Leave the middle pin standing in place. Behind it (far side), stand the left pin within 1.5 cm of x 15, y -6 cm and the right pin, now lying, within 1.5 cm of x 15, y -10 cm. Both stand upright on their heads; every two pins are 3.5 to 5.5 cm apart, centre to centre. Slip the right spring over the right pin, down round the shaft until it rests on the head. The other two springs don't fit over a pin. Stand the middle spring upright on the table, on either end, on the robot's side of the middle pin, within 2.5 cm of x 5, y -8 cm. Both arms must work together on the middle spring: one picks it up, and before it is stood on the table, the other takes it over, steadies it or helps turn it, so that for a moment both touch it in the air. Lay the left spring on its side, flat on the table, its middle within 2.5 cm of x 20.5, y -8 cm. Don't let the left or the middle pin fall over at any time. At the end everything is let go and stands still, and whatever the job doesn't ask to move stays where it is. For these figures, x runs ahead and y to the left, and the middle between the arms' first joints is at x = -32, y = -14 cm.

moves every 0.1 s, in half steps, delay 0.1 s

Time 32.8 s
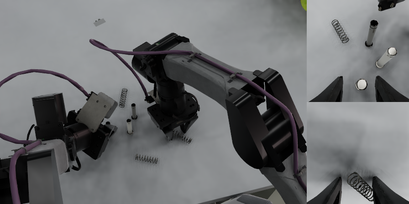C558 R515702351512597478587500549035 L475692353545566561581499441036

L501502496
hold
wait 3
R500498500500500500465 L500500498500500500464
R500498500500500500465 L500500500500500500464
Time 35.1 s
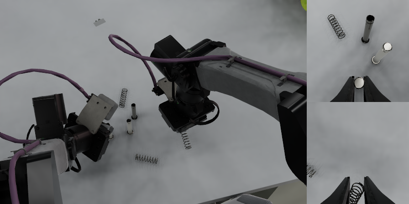C558 R517691350491600502585507552016 L476692351545568558581495442010

R456438553549494552490 L490442514510508501491
R456436553549496552490 L491442512510510501491
R454434552547496551490 L490442514511510499491
R454432552547496551490 L490444514511512499491
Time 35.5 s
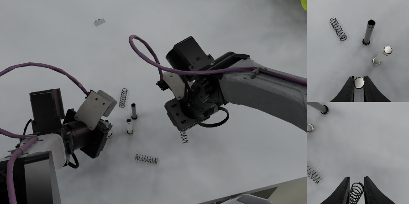C558 R515688353473595517582514555016 L475690352546568557580495440010

R456428551546498553490 L489446512511512499491
R457424547546498553490 L489450510511514499491
R457420547546500553490 L490454508511514499491
R457416549546500553490 L490458508509514498491
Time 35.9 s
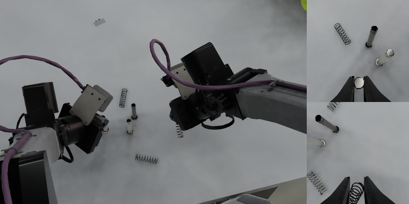C558 R513685356457586528579521557016 L473687353548567556578496438010

R459414547546502553490 L492460508509514498491
R461412546544504553490 L492464508507514498491
R462408542542504554490 L492470506507514496491
R462404542542504554490 L491476504505514495491
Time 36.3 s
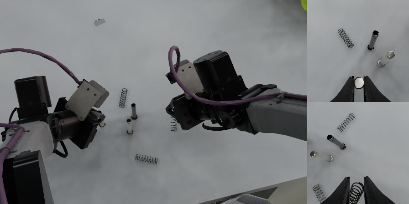C558 R510683359443573539576527560016 L471683354550566556576498435010

R467402541542504554490 L491482504503514495491
R470402538542506552490 L491486504503514497491
R470402536540506552490 L493486504503514497491
R471406532538506551490 L493486502503514495491
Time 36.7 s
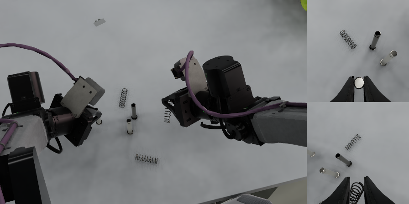C558 R508678363433557548572533561016 L469682355552566554573498432010

R476410531537506551490 L491486502503514495491
R478420528535508550490 L491486504503514495491
R479430526531508547490 L491488504503514495491
R477432525532506545490 L491490502503514495491
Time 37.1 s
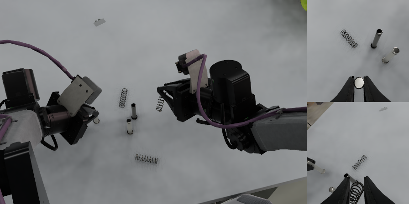C558 R505672367426537556567540563016 L467683356555566552570498429010

R469434523529504540490 L492490500503514495491
R464440520528502536490 L492490500503514495491
R458446518524500529490 L491490502503514495491
R452448517525498525490 L493490502504514493491
